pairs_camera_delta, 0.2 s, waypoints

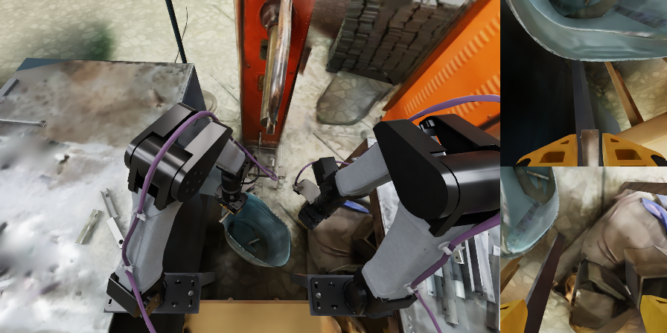R 213 151 684, 1 43 90, 77 -58 27, 73. L -65 143 711, -7 66 75, 81 48 -35, 13. Camera 560, -1 -43 -90

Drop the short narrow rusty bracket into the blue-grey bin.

R: position x=+0 y=+0 z=+0 grip=+1 | L: position x=+50 y=+45 z=+64 rotation rx=+6.1 ry=+6.9 rz=+5.5 grip=-13
